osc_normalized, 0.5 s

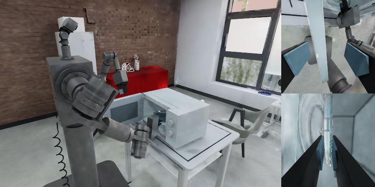R 582 -54 82, 91 38 -13, 12 6 99, 12. L 380 138 303, 2 -41 -91, 3 -91 41, 65. Base. Camera -107 -892 705, 49 80 -34, 85 -53 0

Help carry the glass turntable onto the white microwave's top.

[-0.133, 0.004, 0.116, 0.055, -0.139, 0.004, 1.00, 0.000, 0.000, 0.000, 0.000, 0.000, 0.000, -0.60, 0.000, 0.000, 0.000]
